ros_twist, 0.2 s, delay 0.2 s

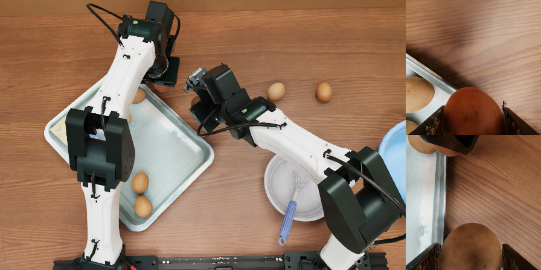R 386 37 109, 46 43 -78, 67 -74 -1, 44. L 466 137 95, 13 -2 -99, -17 -99 -1, 44. Camera 27 33 898, 34 0 -94, -3 -100 -1

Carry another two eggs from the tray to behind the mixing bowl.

right_twist: {linear: {x: 0.036, y: -0.136, z: -0.005}, angular: {x: 0.00, y: 0.01, z: -0.36}}
right_gripper: {position: 0.040}
left_twist: {linear: {x: -0.032, y: -0.100, z: -0.005}, angular: {x: -0.01, y: 0.02, z: -0.23}}
left_gripper: {position: 0.040}
